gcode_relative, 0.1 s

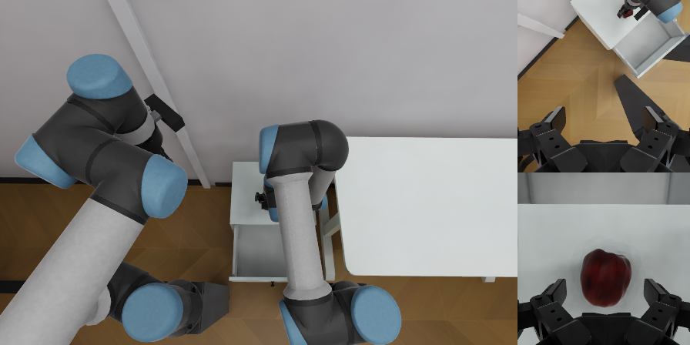R 440 -43 -237, -1 0 -100, -1 100 0, 85. L 321 250 401, -2 -1 -100, -67 -74 2, 85. Camera 44 17 983, 41 0 -91, 1 -100 1

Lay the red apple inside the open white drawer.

T1 G91 G1 X-0.1 Y0.0 Z-5.6 A0.0 B0.0 C0.0 S84.3
